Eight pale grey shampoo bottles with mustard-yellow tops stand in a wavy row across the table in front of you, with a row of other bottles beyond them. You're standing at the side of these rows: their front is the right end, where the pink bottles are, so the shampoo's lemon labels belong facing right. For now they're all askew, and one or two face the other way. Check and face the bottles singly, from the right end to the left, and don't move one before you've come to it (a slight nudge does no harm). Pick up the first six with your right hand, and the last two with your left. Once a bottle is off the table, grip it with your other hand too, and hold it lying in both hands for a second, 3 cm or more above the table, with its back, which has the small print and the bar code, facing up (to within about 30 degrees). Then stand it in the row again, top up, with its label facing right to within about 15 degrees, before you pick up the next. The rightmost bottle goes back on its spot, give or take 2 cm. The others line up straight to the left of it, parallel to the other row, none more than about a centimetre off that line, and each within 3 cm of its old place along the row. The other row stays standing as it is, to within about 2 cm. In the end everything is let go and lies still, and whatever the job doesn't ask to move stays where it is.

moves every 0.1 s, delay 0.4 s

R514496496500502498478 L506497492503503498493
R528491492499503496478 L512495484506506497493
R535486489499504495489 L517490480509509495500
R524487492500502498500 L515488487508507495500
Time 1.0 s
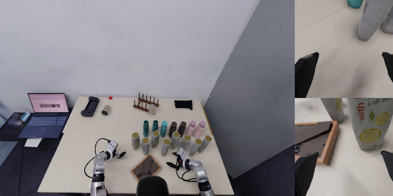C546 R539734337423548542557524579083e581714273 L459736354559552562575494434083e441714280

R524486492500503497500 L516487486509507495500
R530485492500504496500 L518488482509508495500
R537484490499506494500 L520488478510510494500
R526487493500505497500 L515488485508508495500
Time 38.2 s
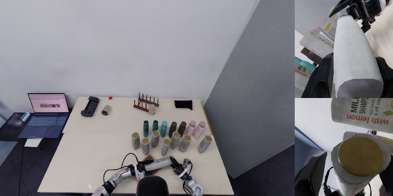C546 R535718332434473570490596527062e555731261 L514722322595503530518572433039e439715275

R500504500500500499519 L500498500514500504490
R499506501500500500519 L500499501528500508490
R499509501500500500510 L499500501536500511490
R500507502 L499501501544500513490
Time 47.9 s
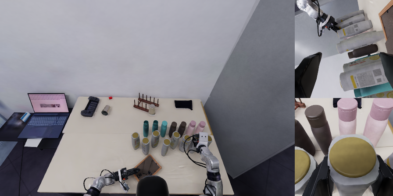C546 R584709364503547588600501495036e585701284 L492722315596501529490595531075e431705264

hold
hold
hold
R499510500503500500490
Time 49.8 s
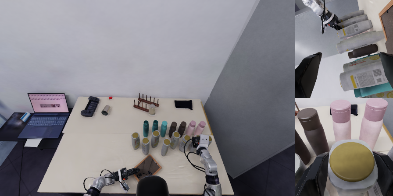C546 R586713365505539592600502494051e585706279 L492722315596501529490595531075e431705264

R497477467
R497472472501500498500
R498470480501501496500
R489476491501500497509
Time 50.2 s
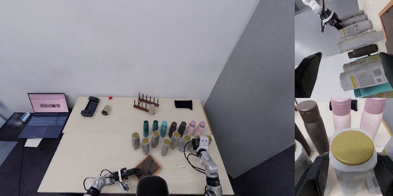C546 R586713360505541591600501493051e585706277 L492722315596501529490595531075e431705264

R479483497501498499509
R471493502499495501505
R471503503497493502500
R474507504496494502500
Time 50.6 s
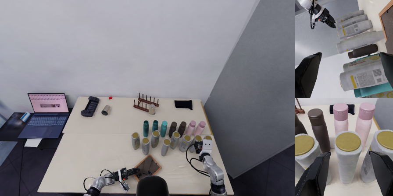C546 R584703352508539592600498493055e587704274 L492722315596501529490595531075e431705264

R483507502497496501500
R487508503497496501500
R489510503497497501500
R490509505497497501500
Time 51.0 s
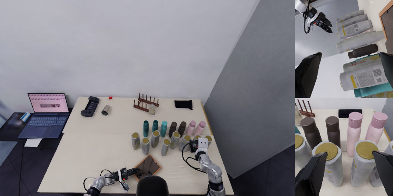C546 R575700353501539592600499499060e586704278 L492722315596501529490595531076e431705264

R493509504497498501500
R495508504497499501500
R495508504497499501500
R495507504497499501500
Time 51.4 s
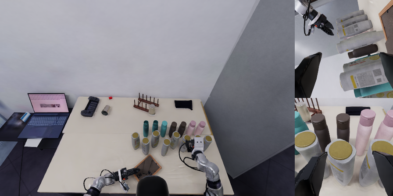C546 R570702354496541591600499504060e585704280 L492722315596501529490595531076e431705264

R496507503497499501500
R498506502
R500505501
R501503501
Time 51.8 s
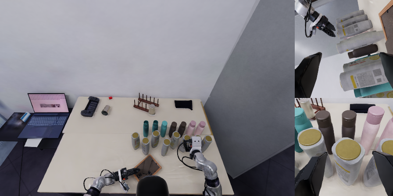C546 R568704355494543590600500507060e585704282 L492722315596501529490595531076e431705264

R501502500
R500502500
R500502500
hold
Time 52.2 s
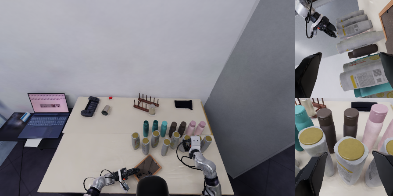C546 R567705356494544590600500507060e584704282 L492722315596501529490595531076e431705264

hold
hold
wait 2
R501509505
R501517509
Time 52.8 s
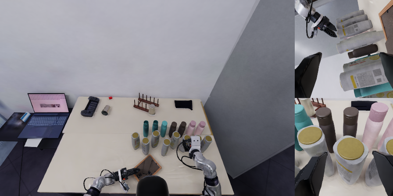C546 R567705356494545589600501507060e584705282 L492722315596501529490595531076e431705264

R503519514
R504517515
R503513514
R502509513
R501504509
R501502506
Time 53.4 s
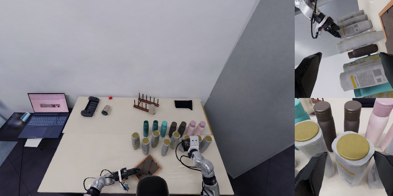C546 R567712359493546589600502507060e583706283 L492722315596501529490595531076e431705264

R500499503501500500460
R500498502501500500460
R500498501502500500469
R500498501501500500471
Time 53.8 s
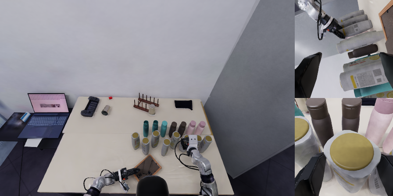C546 R568715362494546589600501507060e582707284 L492722315596501529490595531076e431705264

R500498501501500500471
R500498501501500499471
R500485501 L500500500485500496500
R500473501 L500500500471500492500
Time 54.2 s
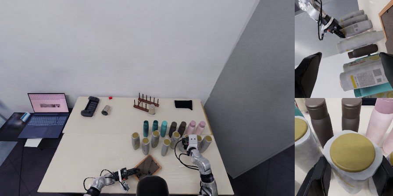C546 R568715363494545589600501507044e582707284 L492722315596501529490595531076e431705264

R503462494506496505490 L500499499461500488500
R506458488510493509490 L500499499459500487500
R504464479511490513490 L500499499458500487500
R497466475512487518490 L500499499458500487500
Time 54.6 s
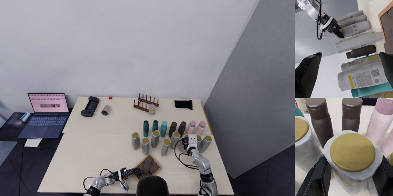C546 R567712363494547588600500507044e582706283 L492722315596502529493598517076e431705265

R495472472511487520490 L500499498472500491500
R493474471511488521490 L500499499486499494500
R489479471509488522490 L500500499496500498500
R487484471507488522490
